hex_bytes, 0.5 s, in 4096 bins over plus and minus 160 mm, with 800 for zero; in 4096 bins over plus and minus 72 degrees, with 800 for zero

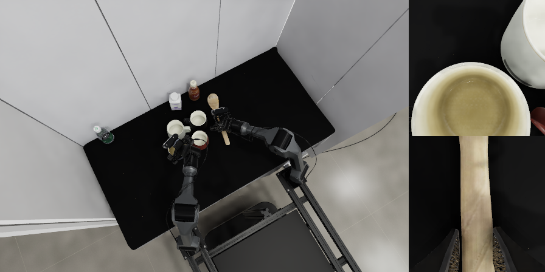R 95 1401 464, -8 95 29, 96 0 27, 22. L -132 1326 322, -37 88 31, 63 -1 78, 96. Camera 1414, 0 96 28, 100 0 0

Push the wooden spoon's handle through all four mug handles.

82283A5398618327C6FFF78681B37279E8FBB78739
